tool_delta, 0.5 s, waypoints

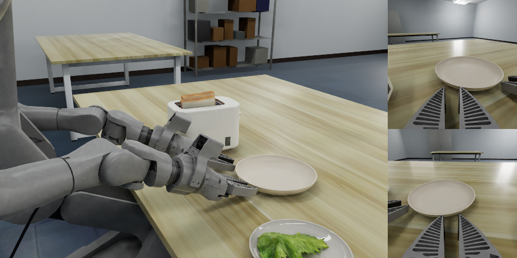R 134 455 812, 75 44 50, 55 0 -83, 30. L 102 457 956, 94 34 1, 0 1 -100, 29. Camera 483, 0 34 94, 100 0 0

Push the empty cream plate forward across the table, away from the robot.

R524500463501500499540 L526500466498499500541
